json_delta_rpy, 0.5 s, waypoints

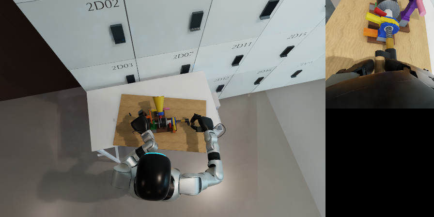R 334 -178 80, 8 72 -69, 95 16 28, 15, tips -26 74 134, -26 96 126, -55 42 57. L 340 88 116, 66 -26 -71, 72 49 49, 15, tips 25 70 127, 29 93 125, 56 43 50. Camera -14 -21 1181, 36 2 -93, 8 -100 1

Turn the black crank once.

{"right": {"position": {"x": 33.0, "y": 7.4, "z": 17.3}, "rotation": {"roll": 0.8, "pitch": 0.1, "yaw": -0.1}, "grip": 0.00, "index": {"index_x": -0.1, "index_y": 0.2, "index_z": 0.1}, "middle": {"middle_x": 0.0, "middle_y": 0.0, "middle_z": -0.1}}, "left": {"position": {"x": 0.3, "y": -0.2, "z": 0.2}, "rotation": {"roll": 0.0, "pitch": 0.0, "yaw": -0.1}, "grip": 0.00, "thumb": {"thumb_x": -0.2, "thumb_y": 0.5, "thumb_z": -0.1}, "index": {"index_x": 0.0, "index_y": 0.1, "index_z": 0.0}}}
